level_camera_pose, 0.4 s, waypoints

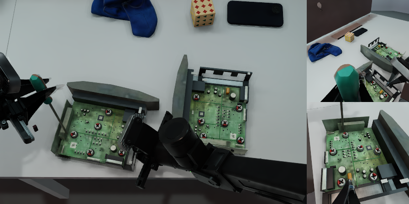R -72 784 218, -77 55 33, 39 -1 92, 0. L -211 587 271, 76 33 57, 60 -2 -80, 19. Camera 847, -2 93 38, 100 2 0
R482696305423555533539499592000 L447647318576533557560498420019

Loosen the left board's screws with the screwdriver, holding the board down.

R484699304425558532539500592000 L448645317579529554557498418000
